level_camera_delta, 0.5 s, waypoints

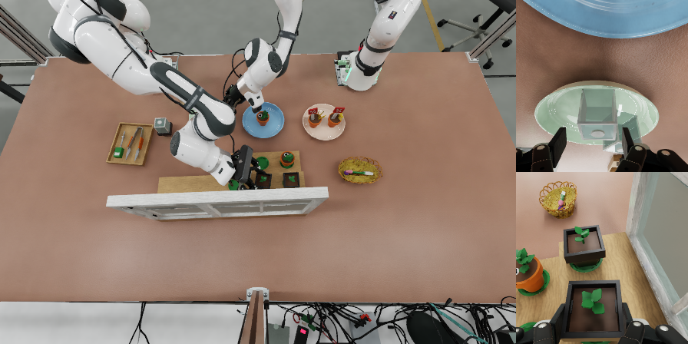R -3 809 252, 71 70 -11, -16 0 -99, 61. L -178 856 611, -64 77 -1, 1 0 -100, 64. Camera 935, -2 94 33, 100 2 0

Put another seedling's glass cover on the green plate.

R499507500501500500485 L500500501500500499500
